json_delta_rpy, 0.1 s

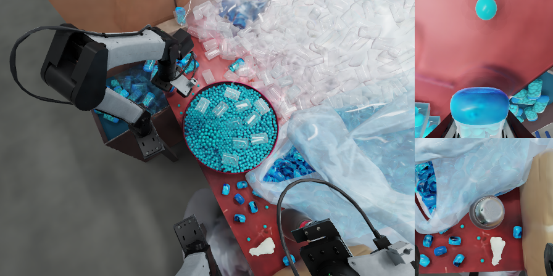R 275 -274 307, 48 -1 -88, 0 -100 1, 98. L 152 346 28, -15 16 -98, -79 -61 2, 35. Camera 118 -70 723, 11 22 -97, 89 -45 0

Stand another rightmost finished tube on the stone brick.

{"left": {"position": {"x": -3.1, "y": -1.1, "z": 12.5}, "rotation": {"roll": -0.2, "pitch": -2.9, "yaw": 2.1}, "grip": 0.29}}
